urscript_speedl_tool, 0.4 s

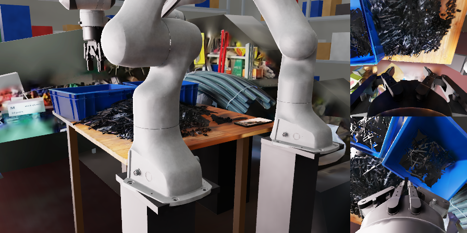R -61 148 1579, -3 100 5, 45 -3 89, 10. L -300 94 1195, 0 100 0, 62 0 -78, 85. Camera 337, 0 23 97, 100 0 0

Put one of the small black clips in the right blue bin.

speedl(in_tool([0.133, 0.134, 0.109, -0.01, 0.05, 0.20]), a=5) # right
rq_move(255) # right
speedl(in_tool([0.000, 0.000, 0.000, 0.00, 0.00, 0.00]), a=5) # left
rq_move(0) # left
